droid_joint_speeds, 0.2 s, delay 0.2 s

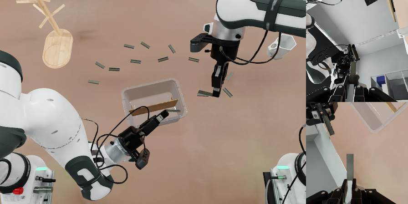R joints 9 -3 31 -122 28 88 -31, 218 -177 307, -64 5 -77, 69 -42 -59, 13. L joints -63 25 -21 -157 160 66 -59, 166 -9 248, 51 -79 34, 49 -6 -87, 13. Camera -93 20 1037, 36 1 -93, -1 -100 -1

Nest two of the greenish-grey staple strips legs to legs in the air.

[0.06, -0.01, 0.00, -0.05, 0.08, 0.01, -0.19, 1.00, -0.38, -0.08, 0.35, 0.09, -0.01, 0.11, 0.08, 1.00]
